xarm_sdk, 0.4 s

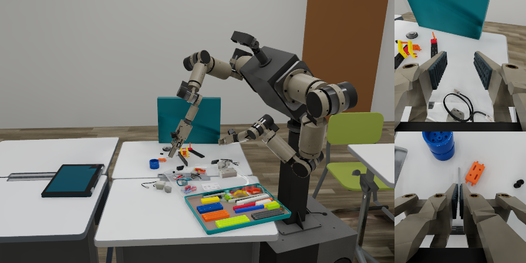R 503 -138 45, 47 -1 -88, -1 -100 0, 3. L 244 -61 106, 4 -89 -46, -100 -4 -1, 38. Camera 993 1618 833, -32 -88 -34, -94 34 0
right.set_servo_cartesian([502.5, -137.9, 44.9, 179.9, -28.1, -0.7])
right.set_gripper_position(32)
left.set_servo_cartesian([243.6, -60.5, 105.5, -179.3, -62.9, -88.3])
left.set_gripper_position(432)

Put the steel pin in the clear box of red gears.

right.set_servo_cartesian([499.8, -131.6, 50.6, 180.0, -28.1, 3.1])
right.set_gripper_position(0)
left.set_servo_cartesian([243.7, -60.6, 105.5, -179.2, -62.8, -88.4])
left.set_gripper_position(443)
